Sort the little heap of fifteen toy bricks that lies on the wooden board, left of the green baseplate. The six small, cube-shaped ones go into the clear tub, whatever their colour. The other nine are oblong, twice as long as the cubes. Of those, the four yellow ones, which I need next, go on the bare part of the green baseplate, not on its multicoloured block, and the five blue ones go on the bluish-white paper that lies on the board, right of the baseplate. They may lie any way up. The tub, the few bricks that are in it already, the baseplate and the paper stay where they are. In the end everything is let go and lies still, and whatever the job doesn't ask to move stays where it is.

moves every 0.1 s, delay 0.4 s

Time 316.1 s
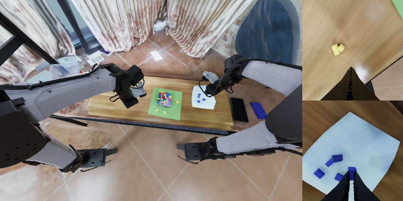C567 R589630321493599510584500553008 L474629299501600499557499418000

R501495499 L502502505
R500495499 L502502504
R500495500 L502502504
R499495500 L502502504
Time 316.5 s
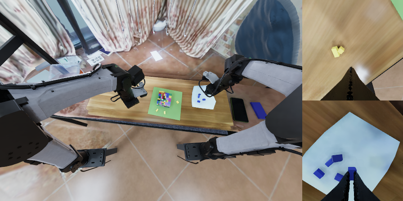C567 R589630321493599510584500554008 L474630300501600499557499418000

R500495500 L502502504
R500495500 L502502504
R500495500 L502502504
R500495500 L502502503
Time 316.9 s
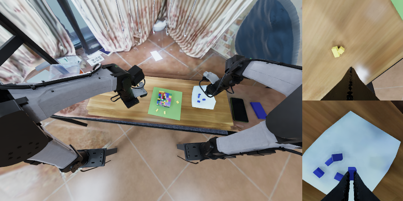C567 R589631321492599510584501555008 L474630300501600499557499418000

R500495500 L501501501
R500495500
R500494501
R500494501
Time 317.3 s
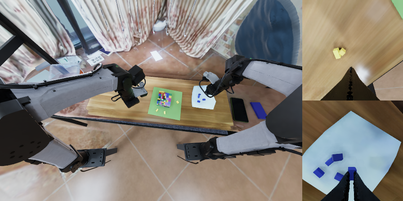C567 R589631321492599510584501555008 L474630300500600500557500418000

R500495501
R500495501
R500496501
R501504501 L501505501
R501511501 L501509502
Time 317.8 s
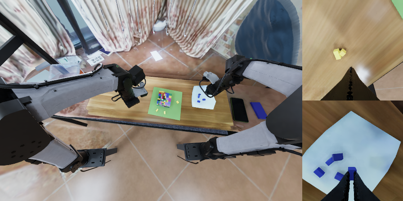C567 R589630321492599511584501555008 L475630301500600500556500417000

R502513501 L501510501
R502512503 L500513500
R502510505 L499514499
R502511504 L498515497
R501512502 L496517495
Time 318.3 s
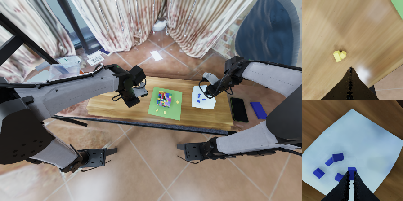C567 R589632320492599511584501555008 L475631301500600501556501417000

R501512501 L495517493498500502500
R501511501 L494516493498500502500
R501509501 L494516493498500502500
R501509501 L495515494498500502500
